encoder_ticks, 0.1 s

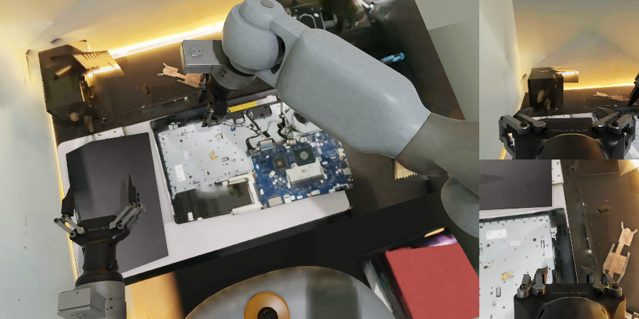R joints 3 76 -44 49 8 -36 -65, 635 -4 18, 6 34 -94, 99 -17 0, 53. L joints 80 -81 -31 -116 -7 26 6, 538 207 106, 95 -13 -27, -14 -99 -2, 102. Camera 346 3 749, 22 -7 -97, -31 -95 -1
2077,2908,1551,2608,2134,1644,1314,53,2963,1128,1696,723,1971,2340,2114,102

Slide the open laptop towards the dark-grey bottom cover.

2077,2908,1550,2609,2134,1641,1314,52,2963,1128,1696,723,1971,2340,2114,102
